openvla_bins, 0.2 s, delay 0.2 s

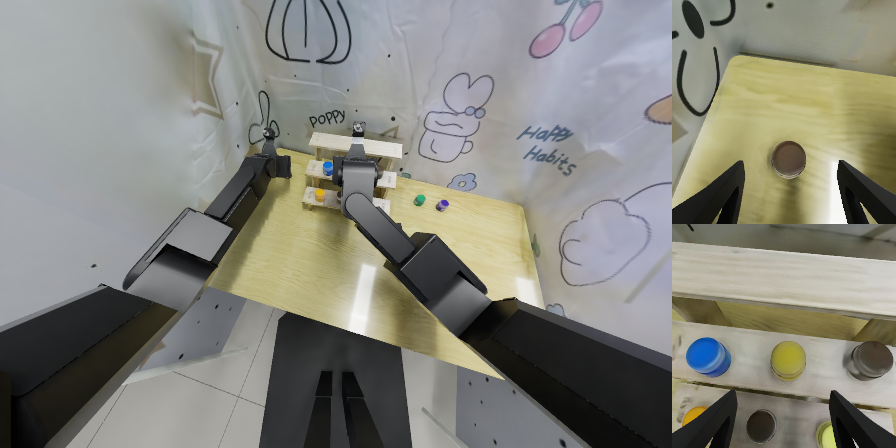R 47 -154 525, 3 -36 93, 100 7 -1, 60. L -195 -213 667, 8 -37 93, 99 11 -5, 59. Base. Camera 573, 1 -48 -88

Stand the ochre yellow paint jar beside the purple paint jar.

132 126 144 127 130 128 154 128 128 128 128 128 128 153 128 128 128
